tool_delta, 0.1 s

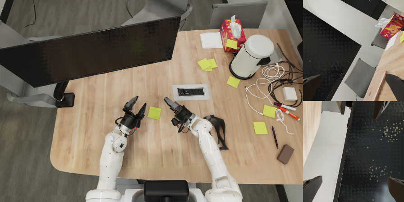R 100 965 452, -77 -15 62, -8 -94 -32, 80. L -48 967 437, 52 -14 84, 48 87 -15, 80. Camera 1164, 1 91 42, 100 -1 0

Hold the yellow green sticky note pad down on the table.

R504487489509502504500 L493509501483495500500
